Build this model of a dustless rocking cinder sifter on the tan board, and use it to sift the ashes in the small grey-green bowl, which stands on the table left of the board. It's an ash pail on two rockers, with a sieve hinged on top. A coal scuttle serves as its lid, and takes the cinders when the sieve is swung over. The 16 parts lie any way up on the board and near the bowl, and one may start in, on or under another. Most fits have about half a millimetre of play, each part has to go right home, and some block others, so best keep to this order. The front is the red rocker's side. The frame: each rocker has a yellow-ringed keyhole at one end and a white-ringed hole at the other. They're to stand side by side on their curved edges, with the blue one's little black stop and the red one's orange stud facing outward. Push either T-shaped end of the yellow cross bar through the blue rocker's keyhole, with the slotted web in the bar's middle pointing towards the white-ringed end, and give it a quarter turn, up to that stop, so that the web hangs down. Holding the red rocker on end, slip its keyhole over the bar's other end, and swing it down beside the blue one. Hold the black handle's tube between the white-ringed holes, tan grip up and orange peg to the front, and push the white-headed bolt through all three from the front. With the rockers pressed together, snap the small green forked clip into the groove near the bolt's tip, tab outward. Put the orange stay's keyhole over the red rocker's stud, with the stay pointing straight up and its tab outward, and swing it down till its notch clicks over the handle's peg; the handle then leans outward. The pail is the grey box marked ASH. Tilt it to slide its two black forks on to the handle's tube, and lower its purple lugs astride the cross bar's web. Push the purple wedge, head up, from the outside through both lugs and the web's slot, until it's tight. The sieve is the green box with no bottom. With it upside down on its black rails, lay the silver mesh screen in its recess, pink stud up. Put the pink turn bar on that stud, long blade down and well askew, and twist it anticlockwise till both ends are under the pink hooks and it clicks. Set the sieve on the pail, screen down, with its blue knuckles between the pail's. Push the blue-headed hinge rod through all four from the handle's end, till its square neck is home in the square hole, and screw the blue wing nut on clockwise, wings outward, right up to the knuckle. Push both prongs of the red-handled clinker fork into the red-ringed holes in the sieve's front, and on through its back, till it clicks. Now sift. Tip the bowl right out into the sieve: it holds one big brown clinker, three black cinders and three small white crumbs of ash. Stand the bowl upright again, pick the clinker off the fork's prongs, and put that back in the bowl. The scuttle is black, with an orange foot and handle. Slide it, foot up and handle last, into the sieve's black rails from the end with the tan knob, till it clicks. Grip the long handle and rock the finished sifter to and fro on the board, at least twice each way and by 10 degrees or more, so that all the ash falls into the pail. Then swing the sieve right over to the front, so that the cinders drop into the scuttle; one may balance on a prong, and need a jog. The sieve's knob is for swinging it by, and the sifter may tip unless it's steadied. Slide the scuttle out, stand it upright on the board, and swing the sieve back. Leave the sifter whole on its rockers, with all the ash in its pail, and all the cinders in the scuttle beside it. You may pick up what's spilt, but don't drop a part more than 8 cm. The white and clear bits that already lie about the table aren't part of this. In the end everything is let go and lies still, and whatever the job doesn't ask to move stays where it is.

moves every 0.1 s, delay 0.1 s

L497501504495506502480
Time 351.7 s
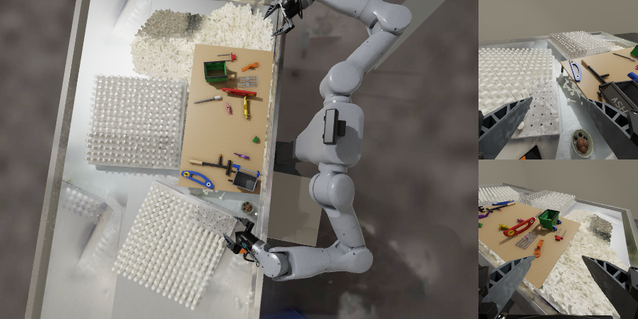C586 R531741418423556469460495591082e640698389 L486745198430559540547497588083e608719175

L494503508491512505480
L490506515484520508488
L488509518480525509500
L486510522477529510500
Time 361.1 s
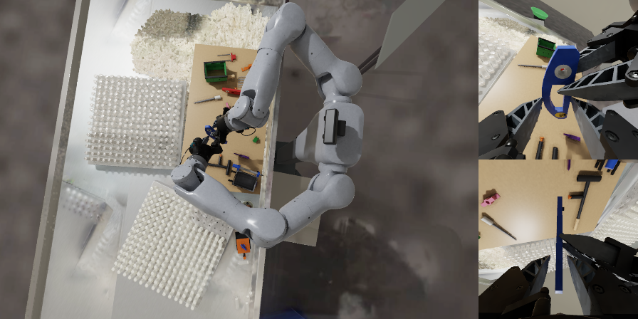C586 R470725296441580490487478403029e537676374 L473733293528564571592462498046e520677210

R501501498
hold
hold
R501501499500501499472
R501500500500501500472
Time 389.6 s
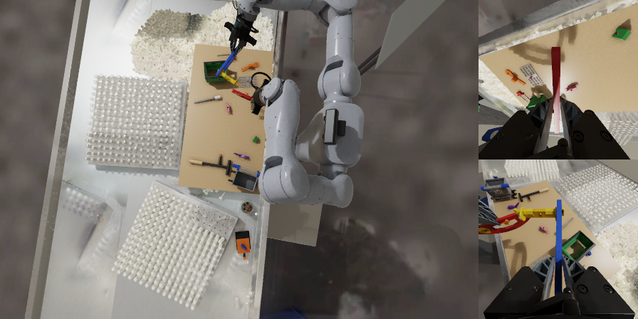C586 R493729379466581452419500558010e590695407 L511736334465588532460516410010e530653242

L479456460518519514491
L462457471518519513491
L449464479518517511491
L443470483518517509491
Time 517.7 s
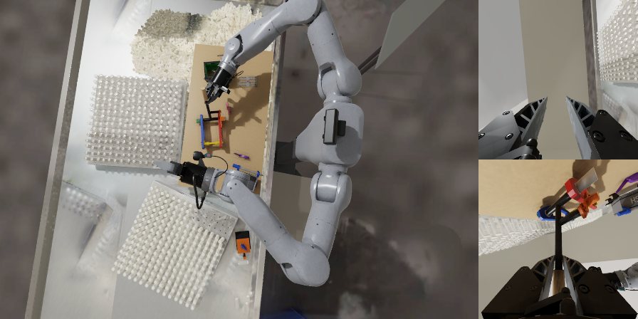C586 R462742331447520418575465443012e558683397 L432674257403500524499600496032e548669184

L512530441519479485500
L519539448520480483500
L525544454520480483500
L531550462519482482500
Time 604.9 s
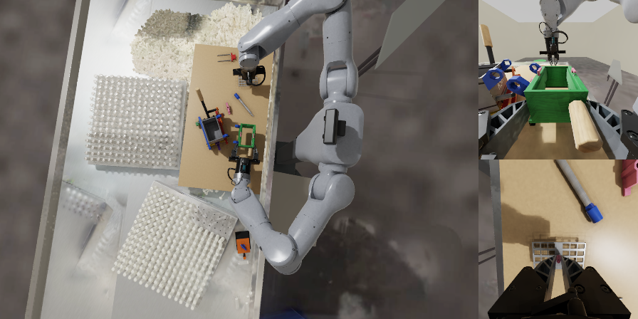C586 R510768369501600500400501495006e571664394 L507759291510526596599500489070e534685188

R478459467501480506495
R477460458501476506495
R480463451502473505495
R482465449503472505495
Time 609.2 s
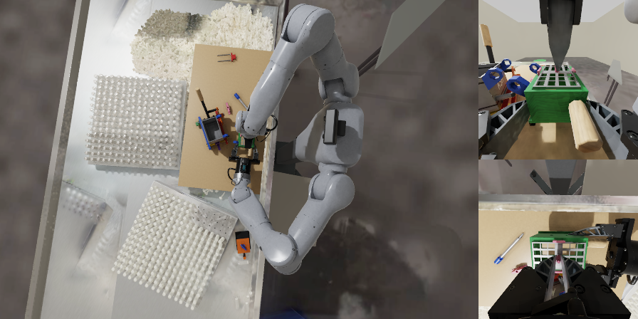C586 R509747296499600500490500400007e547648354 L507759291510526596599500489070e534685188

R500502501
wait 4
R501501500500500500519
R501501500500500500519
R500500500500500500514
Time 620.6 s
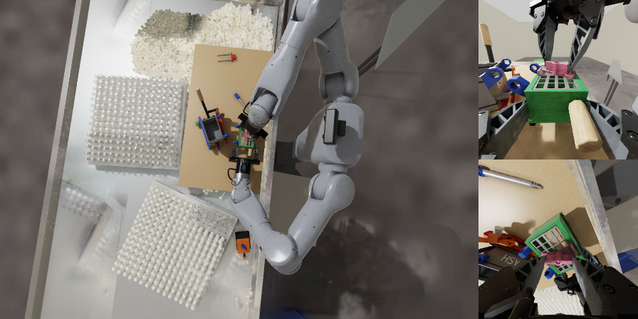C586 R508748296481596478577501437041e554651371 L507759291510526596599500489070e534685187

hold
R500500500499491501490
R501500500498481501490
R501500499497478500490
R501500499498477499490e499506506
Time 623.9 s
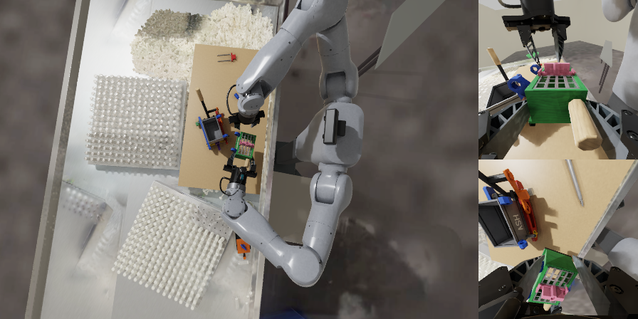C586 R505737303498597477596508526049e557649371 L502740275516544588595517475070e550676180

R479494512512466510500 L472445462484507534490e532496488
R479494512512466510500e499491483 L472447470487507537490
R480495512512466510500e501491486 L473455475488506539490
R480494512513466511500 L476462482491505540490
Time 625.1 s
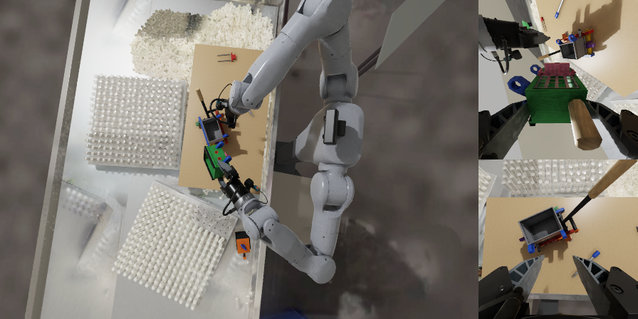C586 R487733314473596502511501599049e558645365 L476704261440534573478580444070e570714170

L491516527501509536490
L491521534501510538490
L491524539501512541490e487540521
L492532548499514542490e475542528
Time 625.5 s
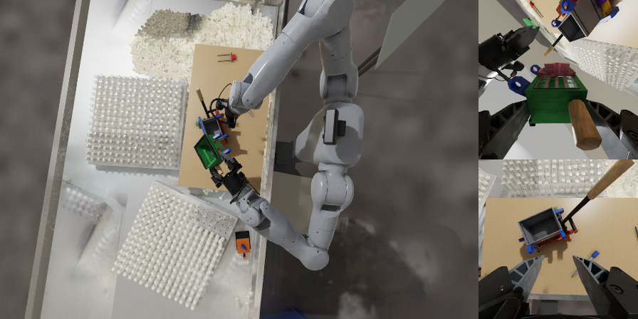C586 R487733315473596502511501599049e558644364 L472707271440502580435558450070e571731176

Re502496493 L493540556497515542490e465545538
Re503495493 L496543558497514535490e463541541
L497541554497512526490e466533541
L497528537499507516490
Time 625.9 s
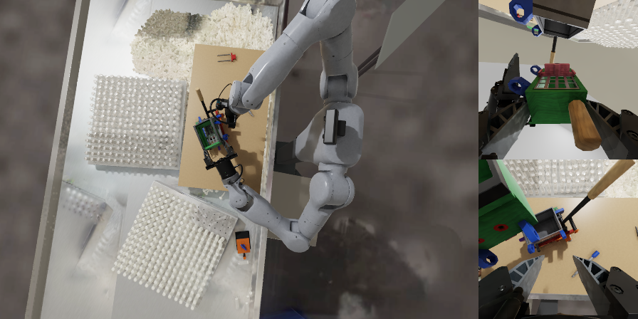C586 R487733315473596502511501599050e559643362 L470721290461479590408514463070e561745187

L496517523500504510490
L498508512500502505490
L499503505
hold
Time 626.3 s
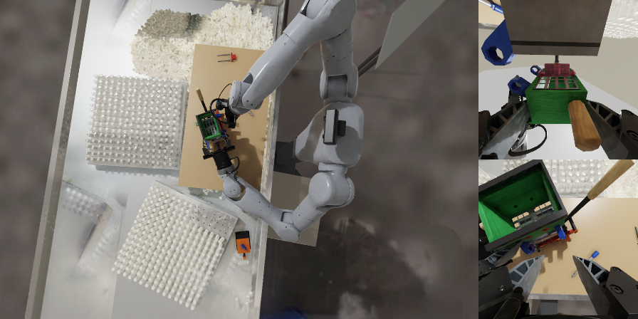C586 R487733315473596502511501599050e559643362 L469728298469476592405502468070e555750195

hold
hold
L500505500499500501490
L500509500498500500490
L501511500498501500490
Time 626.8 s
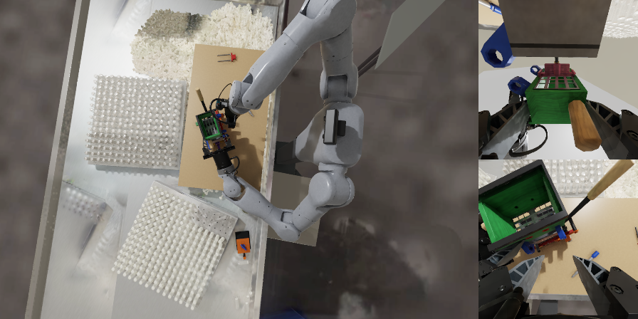C586 R487733315473596502511501599050e559643362 L469728299469476592405501468070e555750195

L501512499497501500490
L500508499
L500503499
hold
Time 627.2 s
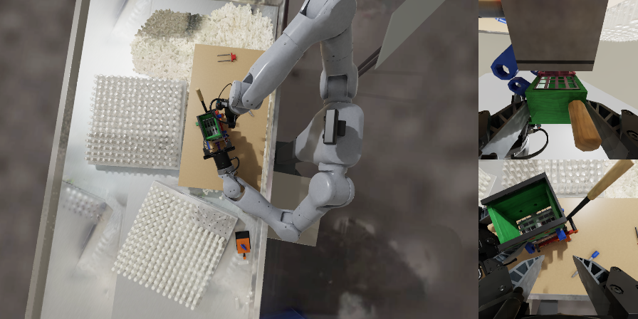C586 R487733315473596502511501599050e559643362 L470731298470478593405501469070e555750195

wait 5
L500502500
L500504500
L500505500
L500506500
L501506500
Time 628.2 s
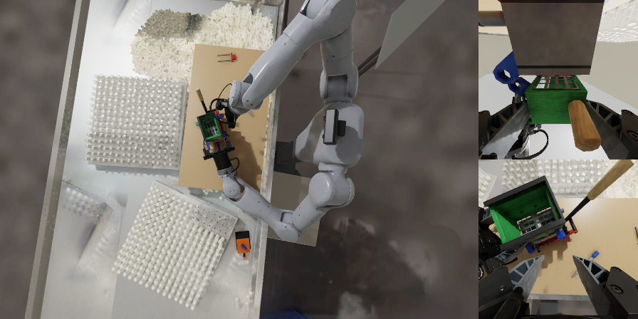C586 R487733315473596502511501599050e559643362 L469733298470479593405500469070e555750195

L501506501
L501504501
L500502501
hold
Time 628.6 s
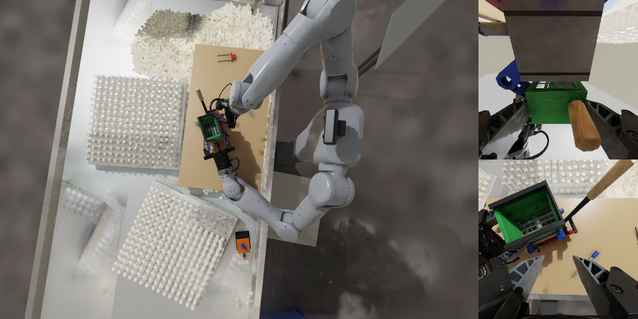C586 R487733315473596502511501599050e559643362 L469734298470479593405500469070e555751195

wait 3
L501502500
L502504500501500501490
L501506500
L500507501
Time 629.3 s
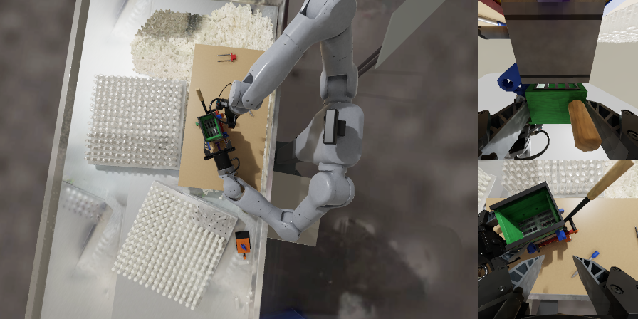C586 R487733315473596502511501599050e559643362 L470735298470478593405500469070e556751196

L500506500
L501505500
L500504500
hold
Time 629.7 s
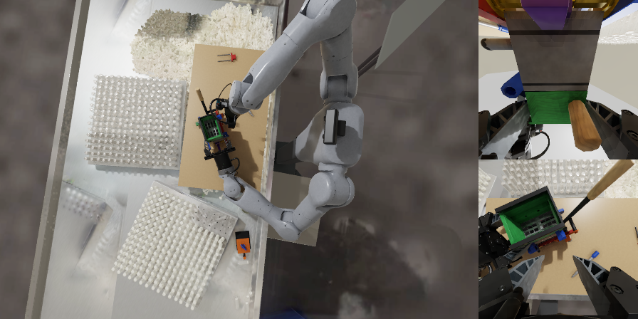C586 R487733315473596502511501599050e559643362 L470737298470478593405500469070e556751196

hold
hold
hold
R501506508498504496484 L500502501
R502512517496508492484 L500502501498500500490
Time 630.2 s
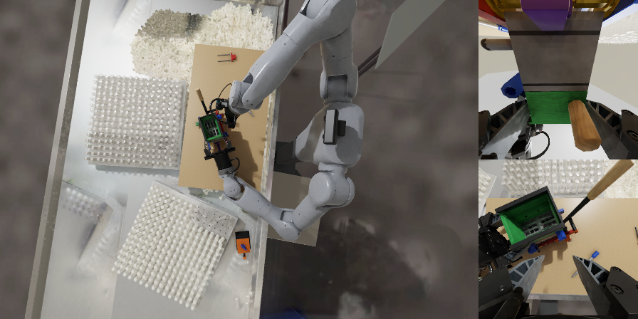C586 R487733315474597502511501599046e559643363 L470737298470477593405500469070e556752196

R503522532493515486491 L500502501
R504528540490519482500 L500502501
R504534547489523479500 L500502500
R505536550488524478500e484525519 L500502500
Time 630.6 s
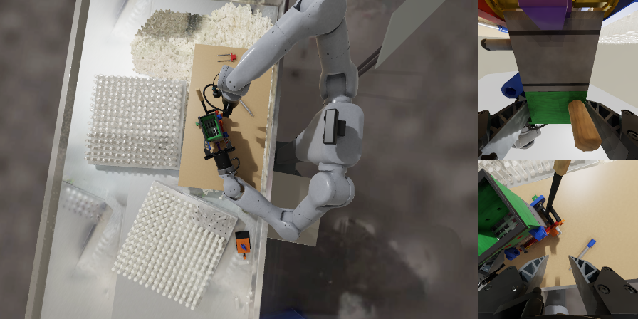C586 R488740325491599496529507596035e556647367 L470737298470478593405499469070e556752196

R505537551488524478500 L500502500
R505536552489524478500
R505532545491521481500
R504530540492519483500
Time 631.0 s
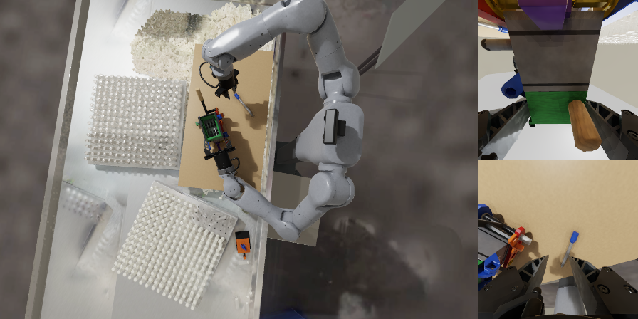C586 R491754346520595475564507577035e549659375 L470737299470478593405499469070e556751196

R503522528494513488500
R503518522496509491500
R502509510498505495500
R501505505
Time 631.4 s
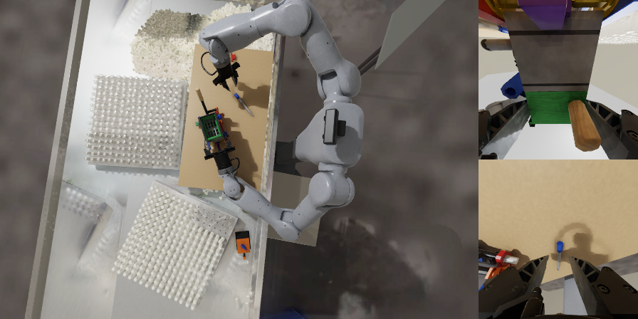C586 R492761355529589464576502565035e544668379 L470737299470478593405499469070e556751196

hold
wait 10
R503510495
R507520489499502501500
R511525487
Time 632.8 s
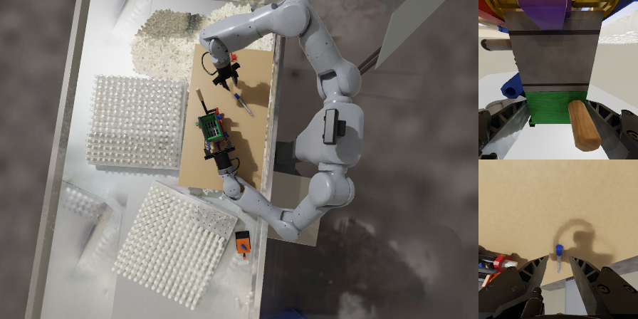C586 R492765355528588463578502563035e543670379 L470737299470478593405499469070e556751196

R512524489
R509518492
R508513494
R504507497e501505504
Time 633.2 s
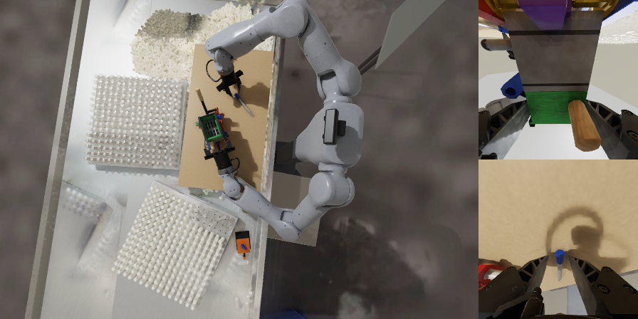C586 R495773351527588462579503562035e543672380 L470737299470478593405499469070e556751196

R503503499e501504504
hold
hold
hold
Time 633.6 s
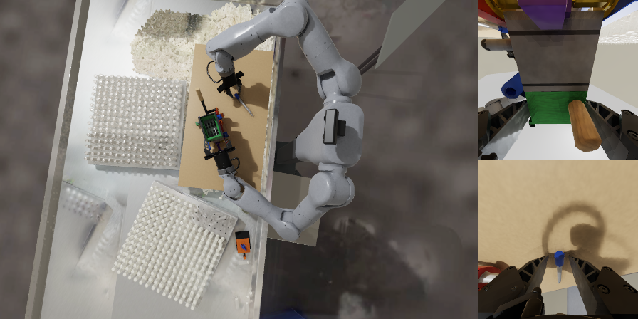C586 R496774351528588462578502562035e543673380 L470737299470478593405499469070e556751196

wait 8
R500500500500500500466
R500500500500500500466
R500500500500500500480
R500500500500500500486
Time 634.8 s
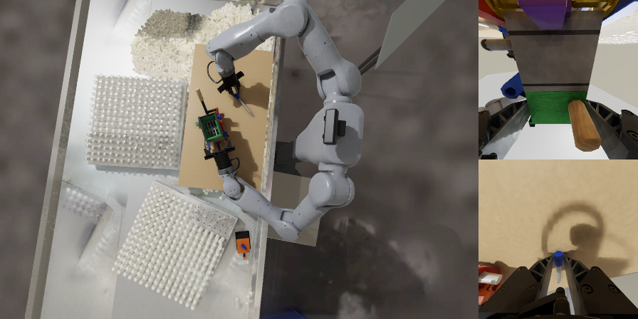C586 R496774351528588462578502562016e543672381 L470737299470478593405499469070e556751196

R500500500500500500486
R500500500500500500486
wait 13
R499491501
R499482501
R492468508497502505490
R486459514495505509490
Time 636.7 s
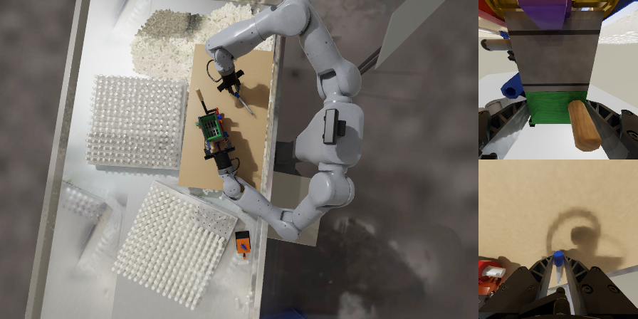C586 R496769351528588461578503562016e545671382 L470737299470478593405499469070e556751196

R473453520491509517490
R464452522488511522490
R457459517485513527490
R451466511483515529490e533520530
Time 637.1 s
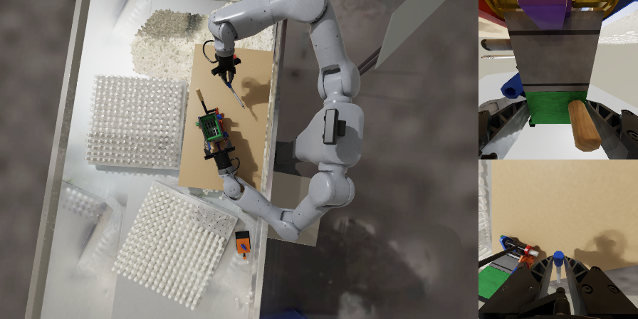C586 R484752358500585448581531550016e557669389 L470737299470478593405499469070e556751196

R457482499484513526490e523525525
R462496492485511523490
R476508488490507514490
R485512489493505508490
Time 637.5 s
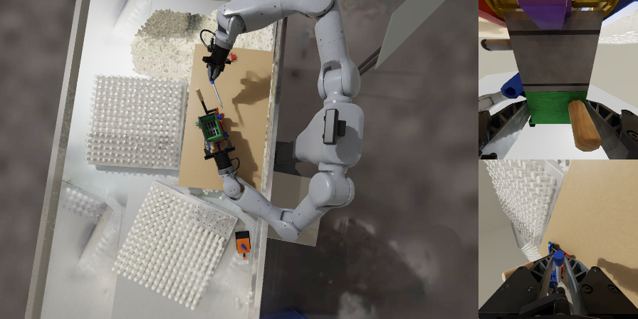C586 R466745357462566436570566527016e565676398 L470737299470478593405499469070e556751196

R493507493497502504490
R499504498
hold
hold
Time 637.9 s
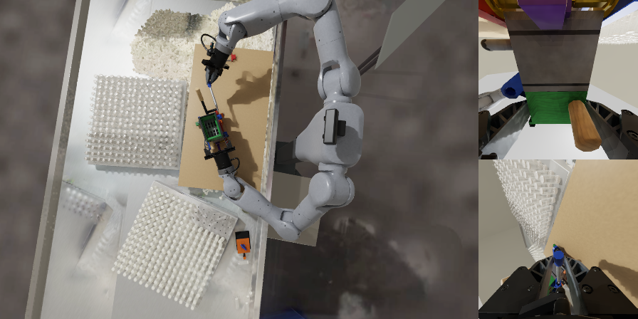C586 R464748355457562434567571523016e565679399 L470737299470478593405499469070e556751196

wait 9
R500501495
R501502489
R502502490
R502501495
hold
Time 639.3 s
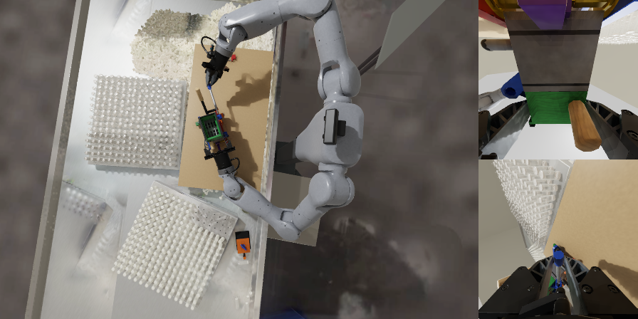C586 R464748353456562434567571522016e564678398 L470737299470478593405499469070e556751196

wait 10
R500500498
R501500496499499500490
R502500494
R502500493
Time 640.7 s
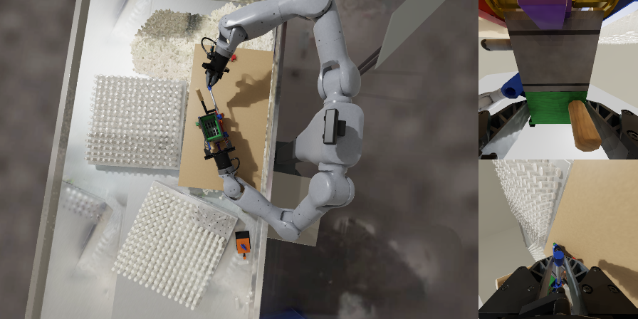C586 R464748352457561434566571522016e564678398 L470737299470478593405499469070e556751196

R503500491
R503499491
R503498491
R504499489
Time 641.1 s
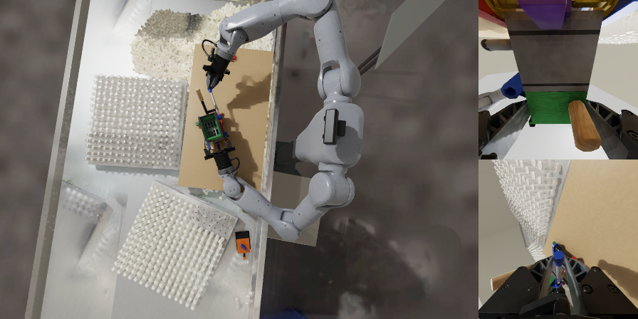C586 R465749350456562434567571522016e565678398 L470737298470478593405499469070e556751196

R506499485
R508499481
R509498477498497499490
R511498473498496499490
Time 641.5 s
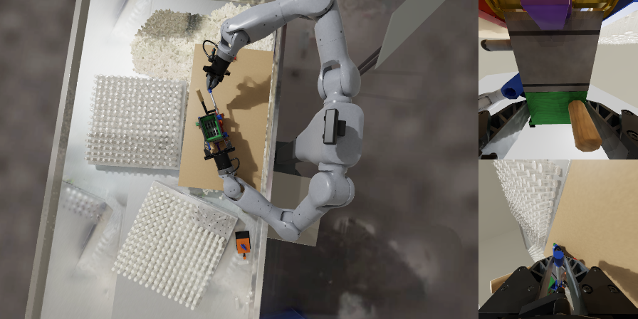C586 R464749349454562437567571521016e566678399 L470737298470479593405499469070e556751196

R511498476498496499490 L502501502
R511497477497495499490 L502501502
R511498480497494499490 L502502503
R511498480497494499490 L502502503
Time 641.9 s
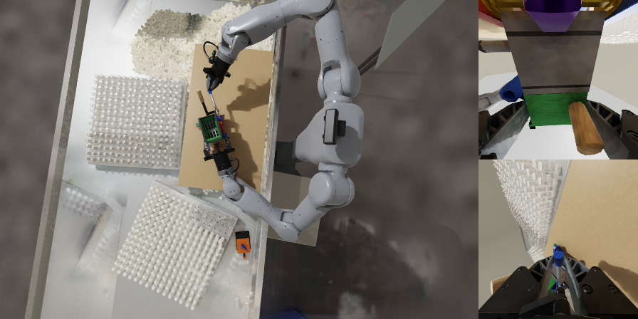C586 R464749348453563438567571521016e566678399 L469737297470479593405498469071e556751196

R510498480497495499490 L502502503
R510498480497495499490 L502502503
R511498480497494499490 L502502503
R511498480497494499490 L503502503
R510498480497495499490 L503502503
R510498480497495499490 L502502503
R510498480497495499490 L502502503
R511498481497495499490 L502502503
R511498481497494499490 L502502503
R500500500500500500490 L502502503
L502502503
R499500503 L502502503
R500500502 L502502503
Re500500500 L502502503
R500500500e500500500 L502502502
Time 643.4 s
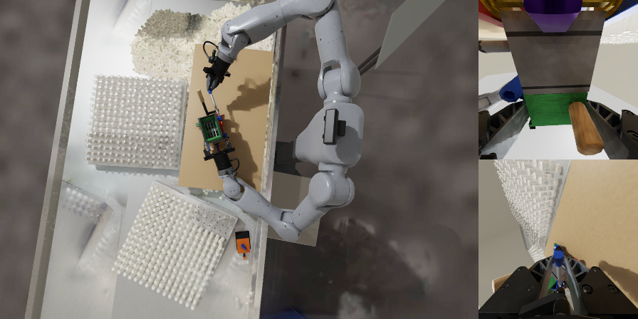C586 R464749348454562437567571521016e566678399 L469737298470479593405498469071e556751196

R500500499e500500500 L502501502
Re500500500 L502501502
L502502502
L502502502
L502502502
L502502502
L502501502
L502501502
L502502502
L502502502
L502502502
L502501502
L502501502
L502502502
L502502502
R500500503 L501501500
R500501505 L500500499500500500490
R501502506499502500490
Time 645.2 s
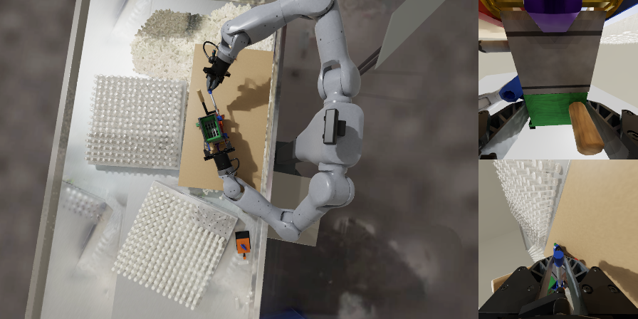C586 R464749348454562437567571521016e566678399 L469737298470479593405498469071e556751196

R502502507499504500490
R504503507498504500490
R504501506498504500490
R503501505
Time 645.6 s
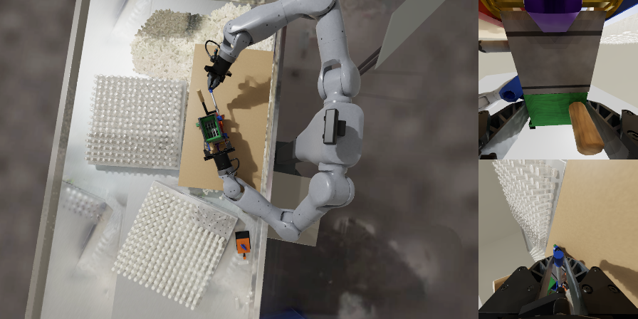C586 R465750350451562438568571517016e568679400 L469737298470479593405498469071e556751196

R501500502
hold
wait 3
R500499499
R501499497
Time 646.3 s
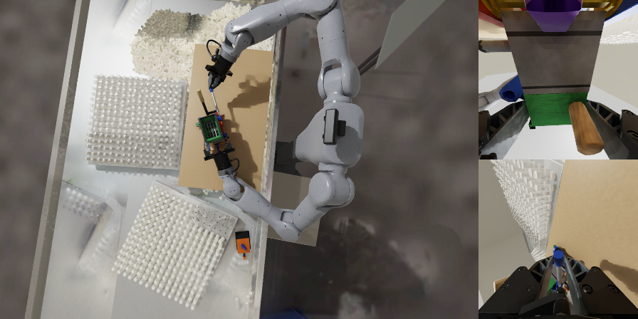C586 R466750350450561438569571516016e569679401 L469737298470479593405498469071e556751196

R501498495
R501498495501499500490
R501499495
R501499495
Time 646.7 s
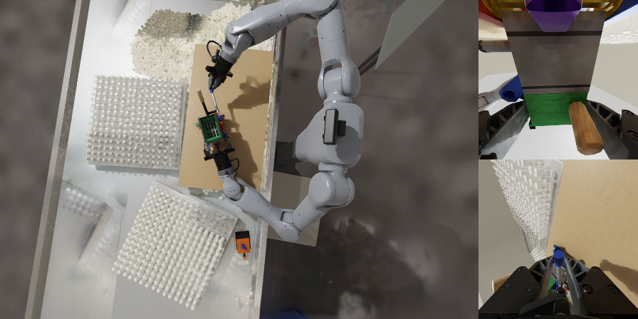C586 R466750349451562439569571516016e569679400 L469737298470479593405498469071e556751196

R501499495
R501499495
R502499495
R502499495
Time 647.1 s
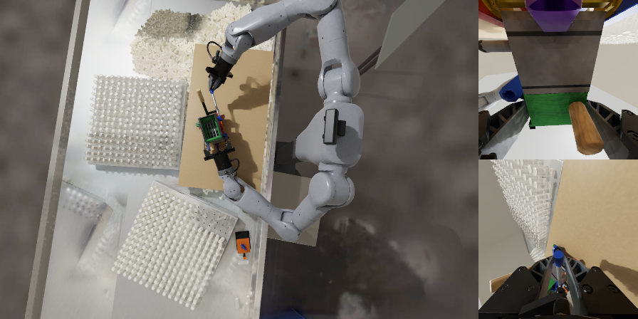C586 R466750348450562439569571516016e569679400 L469737298470479593405498469071e556751196

R502499496
R502499496
R502499496
R502499495
R502499495
R502499496
R502499496
R502499496
R501499496
R501499496
R501499496
R500499498499499501490
R499500500498499502490
R500500501
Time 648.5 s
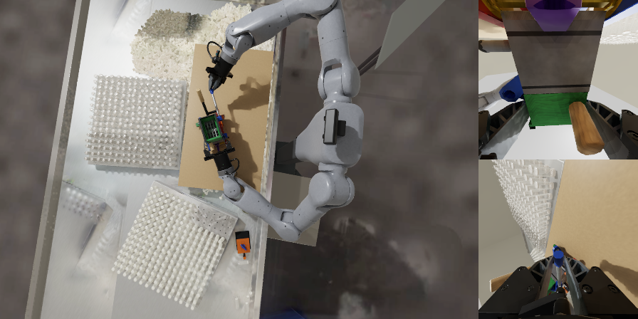C586 R466750348450562439568572516016e569679400 L469737297470479593405498469071e556751196

R500499502
R499499502
R499499502
R498500503
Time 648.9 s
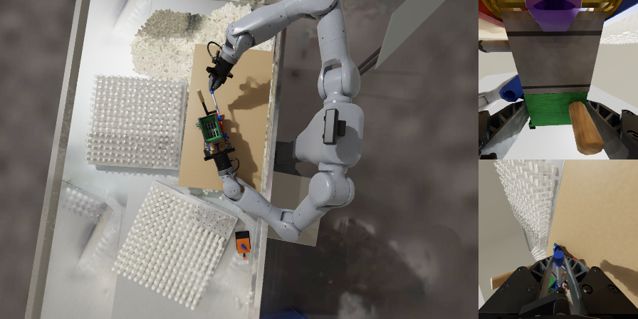C586 R466750348450560437567572516016e570679401 L469737297470479593405498469071e556751196

R498500503
R498499503
R498499503
R498500503
R498500503
R498499503
R498499503
R498500503
R498500503
R498499503
R498499501
R498499499
R498499498
R499499497
R499499497
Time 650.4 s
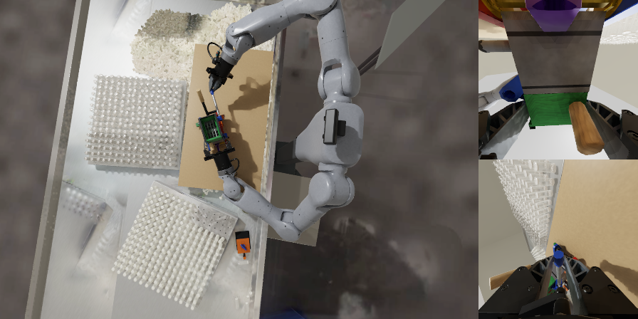C586 R467750347450560438567572516016e569679401 L469737298470479593405498469071e556751196

R500499497
R499499497
R499499497
hold
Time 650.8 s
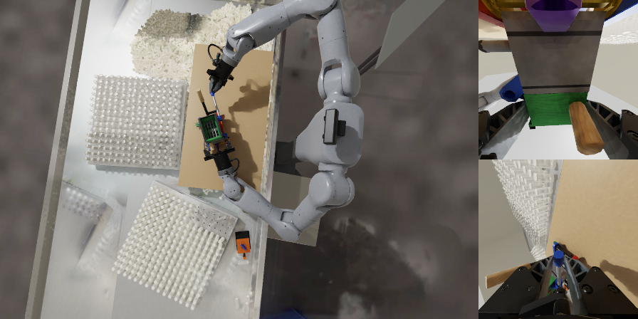C586 R467750345450560437567572516016e569679401 L469737298470479593405498469071e556751196

hold
R498499502
R498499502
R498499502
R499499502
R499499502
R499500502
R499500502
R499500502
R499500502
R499500502
R499500502
R499500502
R500500498
R500501495
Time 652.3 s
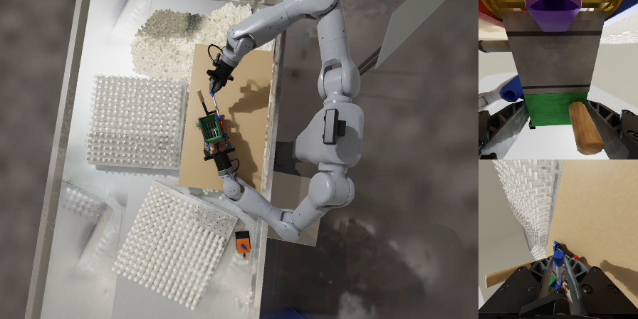C586 R467750345450560438567572516016e569679401 L469737298470479593405498469071e556751196

R502500492
R503499490
R503499488
R503499487
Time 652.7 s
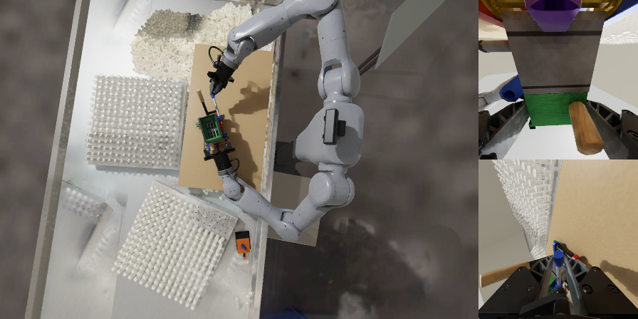C586 R468750343450560438567572516016e570679400 L469737298470479593405498469071e556751196

R506499480
R508498474
R509497471
R509497472
